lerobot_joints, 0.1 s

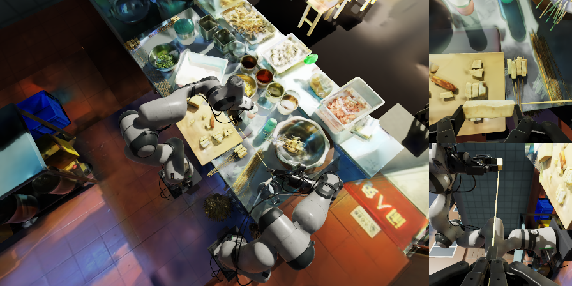R joints 28 21 -31 -121 71 62 -57, 392 -47 343, -50 86 0, -1 0 -100, 2. L joints -33 -29 33 -136 9 111 -2, 415 310 348, -2 -11 -99, -10 -99 11, 70. Camera 35 -19 1440, 18 24 -95, 80 -59 0
{"right_j1.pos": 27.8, "right_j2.pos": 20.8, "right_j3.pos": -30.7, "right_j4.pos": -120.8, "right_j5.pos": 70.6, "right_j6.pos": 62.2, "right_j7.pos": -56.9, "right_grip.pos": 3, "left_j1.pos": -32.9, "left_j2.pos": -28.5, "left_j3.pos": 32.5, "left_j4.pos": -136.3, "left_j5.pos": 9.2, "left_j6.pos": 110.6, "left_j7.pos": -1.9, "left_grip.pos": 78}

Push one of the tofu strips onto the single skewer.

{"right_j1.pos": 27.8, "right_j2.pos": 20.8, "right_j3.pos": -30.7, "right_j4.pos": -120.8, "right_j5.pos": 70.6, "right_j6.pos": 62.2, "right_j7.pos": -56.9, "right_grip.pos": 0, "left_j1.pos": -33.1, "left_j2.pos": -28.6, "left_j3.pos": 31.0, "left_j4.pos": -136.8, "left_j5.pos": 9.0, "left_j6.pos": 111.8, "left_j7.pos": -4.5, "left_grip.pos": 78}
